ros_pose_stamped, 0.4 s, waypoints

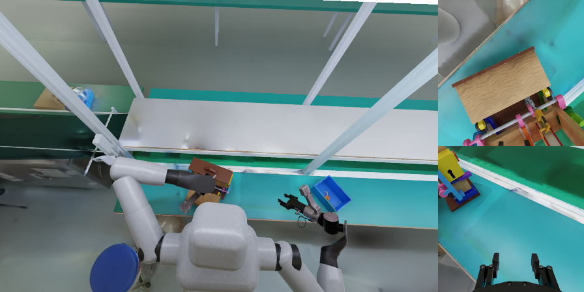R 277 -357 163, 54 56 -62, 60 -78 -18, 48. L 304 71 201, 23 3 -97, 62 77 17, 30. Camera 12 8 1196, 49 1 -87, 6 -100 2
right_pose: {position: {x: 0.2772, y: -0.3566, z: 0.1630}, orientation: {x: -0.864, y: -0.254, z: -0.377, w: 0.215}}
right_gripper: {position: 0.0477}
left_pose: {position: {x: 0.3039, y: 0.0708, z: 0.2010}, orientation: {x: 0.338, y: 0.934, z: 0.053, w: 0.105}}
left_gripper: {position: 0.0303}

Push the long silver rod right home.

right_pose: {position: {x: 0.2771, y: -0.3565, z: 0.1630}, orientation: {x: -0.865, y: -0.254, z: -0.377, w: 0.215}}
right_gripper: {position: 0.0482}
left_pose: {position: {x: 0.3065, y: 0.0648, z: 0.1547}, orientation: {x: 0.594, y: 0.771, z: 0.187, w: 0.135}}
left_gripper: {position: 0.0313}
